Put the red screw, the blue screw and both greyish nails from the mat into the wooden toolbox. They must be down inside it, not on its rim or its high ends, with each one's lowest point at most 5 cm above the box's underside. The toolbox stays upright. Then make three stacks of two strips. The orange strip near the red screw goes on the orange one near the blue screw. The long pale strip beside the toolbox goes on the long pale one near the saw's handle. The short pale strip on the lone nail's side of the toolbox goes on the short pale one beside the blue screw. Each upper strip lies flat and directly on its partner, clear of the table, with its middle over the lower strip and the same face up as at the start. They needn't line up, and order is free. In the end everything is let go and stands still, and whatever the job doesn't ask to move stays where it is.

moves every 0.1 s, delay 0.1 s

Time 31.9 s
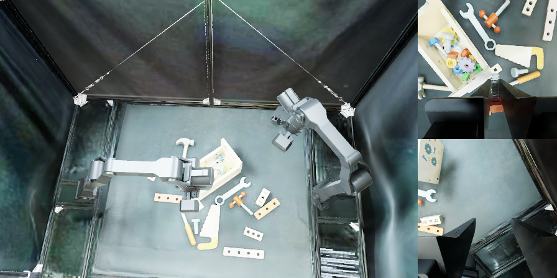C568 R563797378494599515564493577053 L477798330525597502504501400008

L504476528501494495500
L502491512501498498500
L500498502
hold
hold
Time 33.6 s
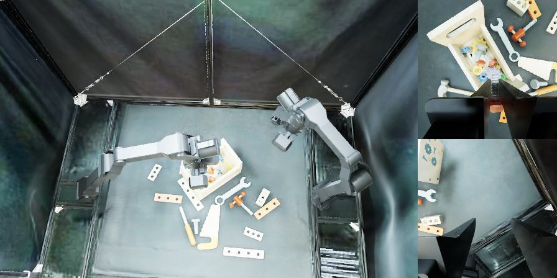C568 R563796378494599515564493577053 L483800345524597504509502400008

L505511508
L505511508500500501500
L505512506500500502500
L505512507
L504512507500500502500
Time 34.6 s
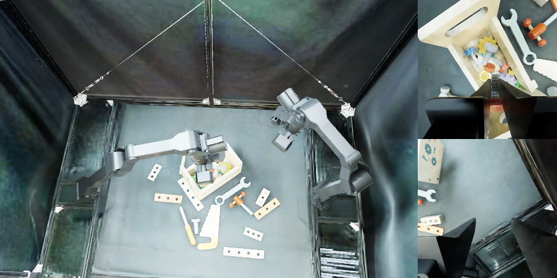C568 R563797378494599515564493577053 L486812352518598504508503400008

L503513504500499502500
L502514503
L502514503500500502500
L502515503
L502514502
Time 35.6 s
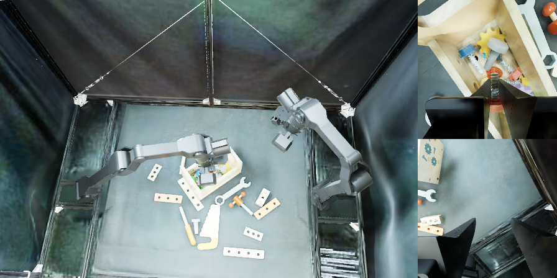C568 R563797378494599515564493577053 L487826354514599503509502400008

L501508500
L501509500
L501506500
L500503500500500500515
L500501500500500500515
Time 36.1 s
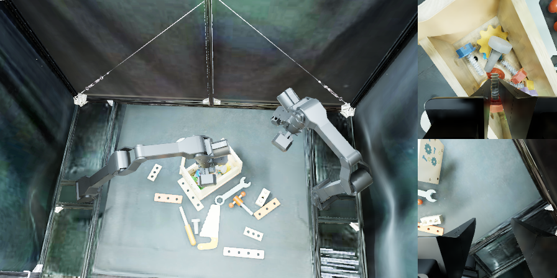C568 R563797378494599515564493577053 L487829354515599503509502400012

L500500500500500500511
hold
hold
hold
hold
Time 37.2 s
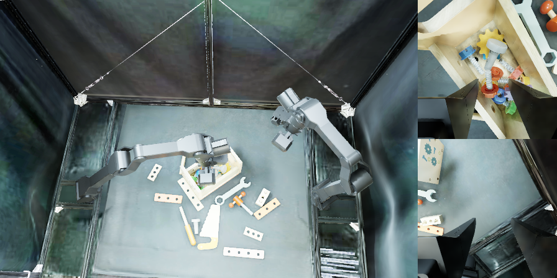C568 R563797378494599515564493577053 L487824354514599503499504400041

L500490499503514501500
L500489500503515501500
L500494499502510500500
L499499500500504500500
hold
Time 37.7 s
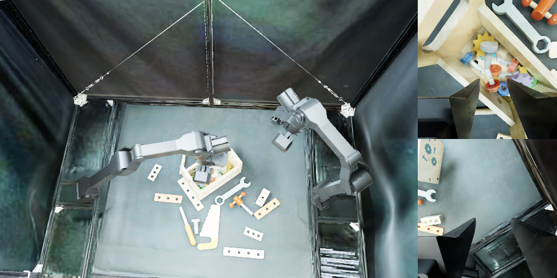C568 R563797378494599515564493577053 L487820354515599504480507402040

hold
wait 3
L505497491502505498500
L516487472508518493500
L527475446513532487500
L529466431517540484500
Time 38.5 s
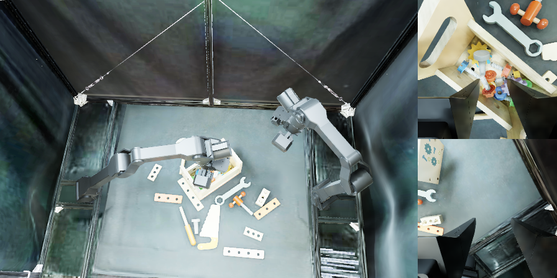C568 R563797378494599515564493577053 L493816344525597508460517410040

L523466434516536484500
L513476453511525489500
L505489481504510495500
L501499497
hold
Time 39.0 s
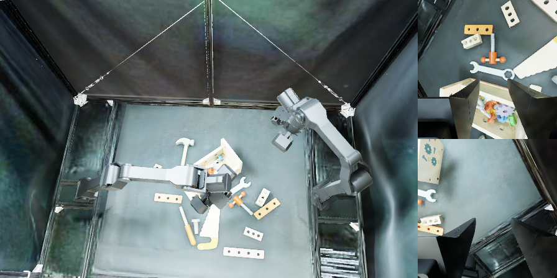C568 R563797378494599515564493577053 L499806325543590508435537434040

hold
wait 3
L494510491503505505500
L479532471509517516500
L459555452516531529500
L444562444519541535500
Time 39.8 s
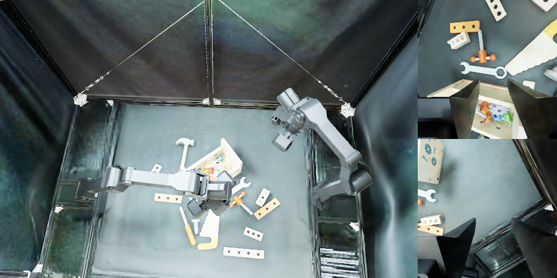C568 R563797378494599515564493577053 L491817315527596510416528453040

L444551454517540533500
L459531473511527523500
L482512491505511510500
L497502500501502502500
hold
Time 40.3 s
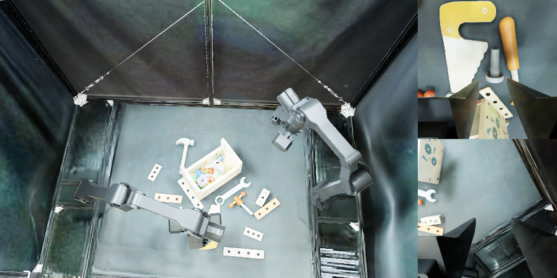C568 R563797378494599515564493577053 L474830302500598520400501494040

hold
hold
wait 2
L499503497500500500494
L498508494500500501494
L498510495500500501489
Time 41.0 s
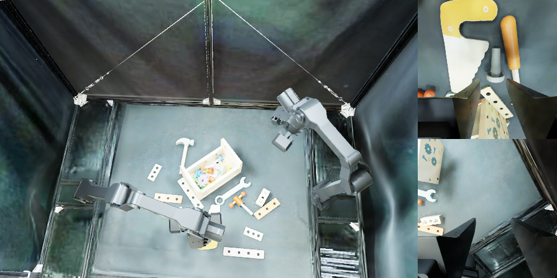C568 R563797378494599515564493577053 L474831302500598521400501494031

L499510495500500500495
L499511497
L499511497
L499511498
L499510499
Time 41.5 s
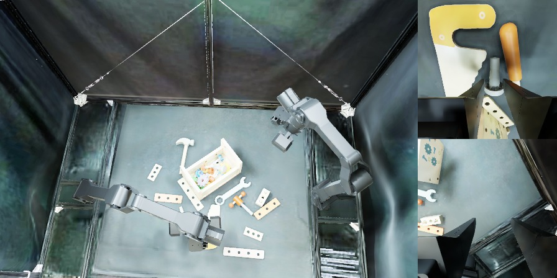C568 R563797378494599515564493577053 L473837300500598521400501494027

L500508500
L500506501
L499503501500499501494
L499502501500499500494
L499501500500500500488
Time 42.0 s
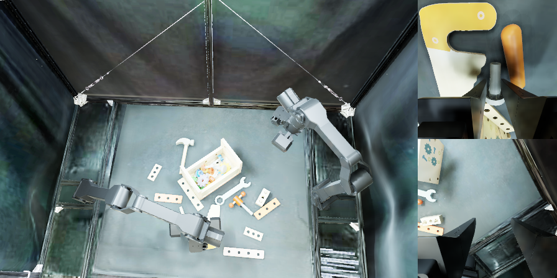C568 R563797378494599515564493577053 L473839300499598521400501494019

L500500500500500500490
L500500501501500501492
L500499500500500500493
L500499501500500500493
L499501500500500501495
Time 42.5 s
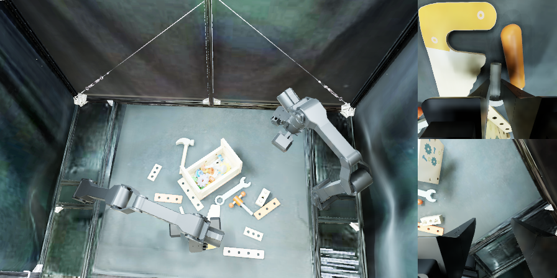C568 R563797378494599515564493577053 L473839300499598521400501493011

L500500500500500500504
L500497500
L500493500
L500489500500504500500
L499488501501507501500
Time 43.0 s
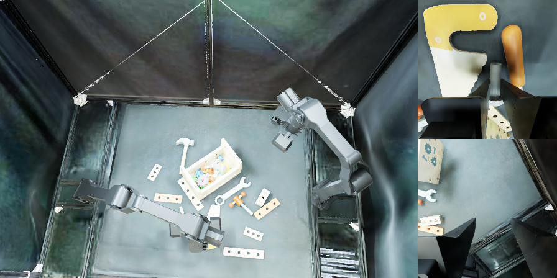C568 R563797378494599515564493577053 L473837300500598521400501494011

L500487501500511502500
L500487500500513503500
L500488499500515503500
L500488500501516503500
L500493500500509502500
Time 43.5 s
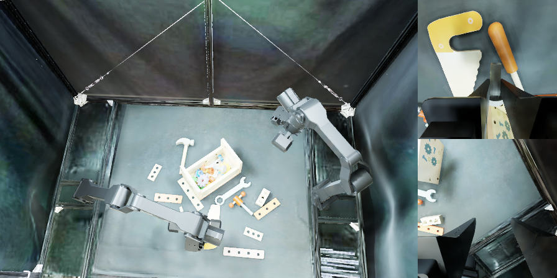C568 R563797378494599515564493577053 L474831300500598521402496517011

L499498500500503501500
hold
hold
hold
hold
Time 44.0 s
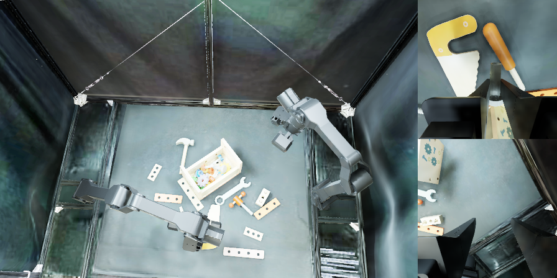C568 R563797378494599515564493577053 L473831300499598521402495520011

L505495505499501498500
L517482519495503494500
L531466537492505488500
L537453552491506483500
L534448558494506481500
L526452553497506483500
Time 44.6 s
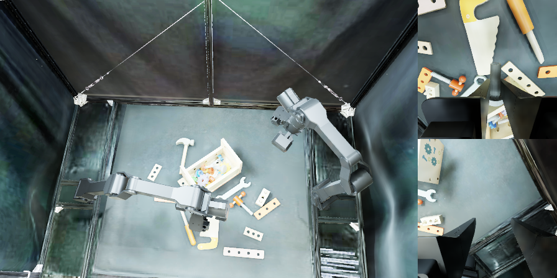C568 R563797378494599515564493577053 L487815319521597508405518527011

L515467537499505489500
L506486515500503495500
L501498502
hold
hold
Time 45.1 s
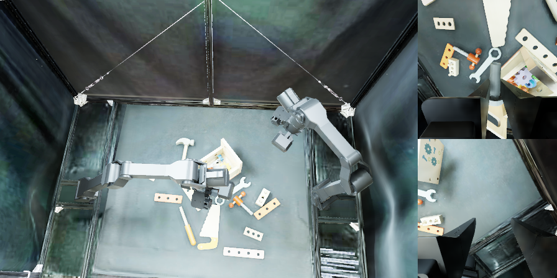C568 R563797378494599515564493577053 L491807327531595505409528531011

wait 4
L504507519499497500500
L511525562498492500500
L511540598497487500500
L504537587497490500500
L500518541498495500500
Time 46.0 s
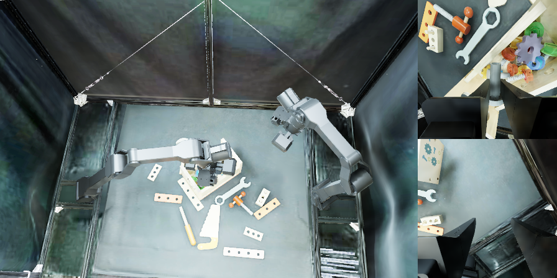C568 R563797378494599515564493577053 L494819358530595507406528517011

L501504505
L501500496
hold
hold
hold
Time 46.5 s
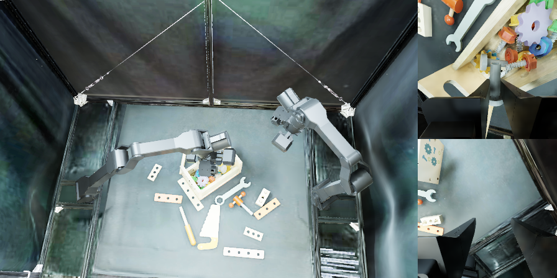C568 R563797378494599515564493577053 L494820359530595506406529516011

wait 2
L500503501502505500500
L500507501504510501500
L500510500505513501500
L500510499505513501500
L501511500504511501500
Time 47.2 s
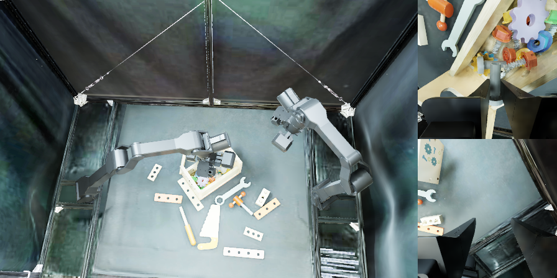C568 R563797378494599515564493577053 L494823359530595506409527532011

L501510500504510501500
L501511500502508501500
L500511500501505501500
L500508500
L500507499
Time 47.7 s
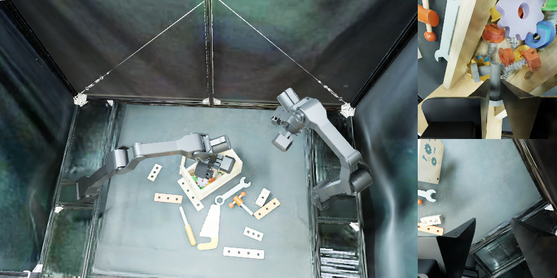C568 R563797378494599515564493577053 L494828359530595505413525543011

L500503500500500500518
L501501499500500500518
L501500499500501500512
hold
hold
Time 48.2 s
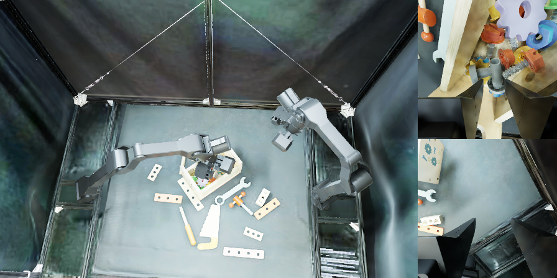C568 R563797378494599515564493577053 L494828359530595505413525543028

hold
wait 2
L500495500
L499492500
L499488500500500499522
L499488500500500499522
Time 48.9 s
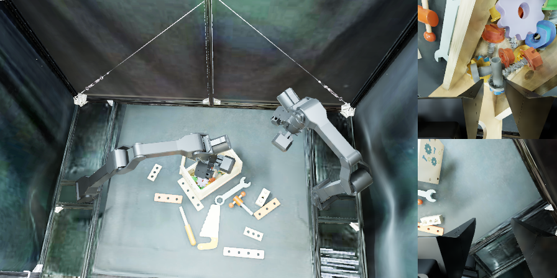C568 R563797378494599515564493577053 L494826359530595505413525543040

L499487500500500500510
L498487500
L497487500
L496489500
L495487500
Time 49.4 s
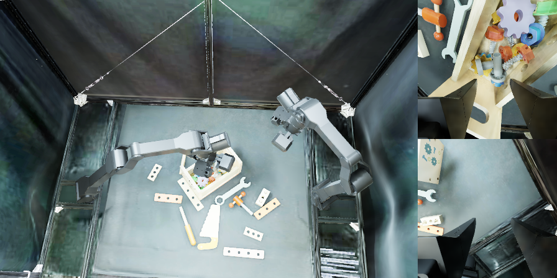C568 R563797378494599515564493577053 L493820359530595505413525543049

L495487501
L494489500
L494489499
L493490500
L492489501
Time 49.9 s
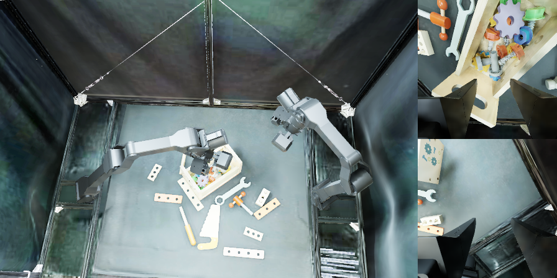C568 R563797378494599515564493577053 L491814359530595505413525543049

L495493500
L498498500
hold
hold
hold
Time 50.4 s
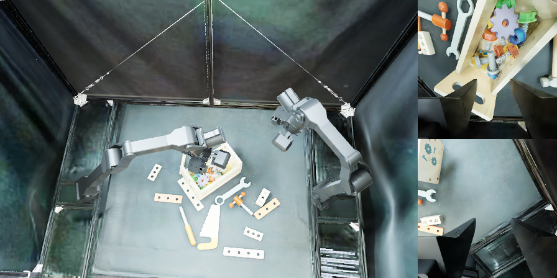C568 R563797378494599515564493577053 L489812359530595505413525543049

hold
L493504505500500502500
L474514518497502508500
L448525531493504516500
L425531536488505521500
L413530530483506521500
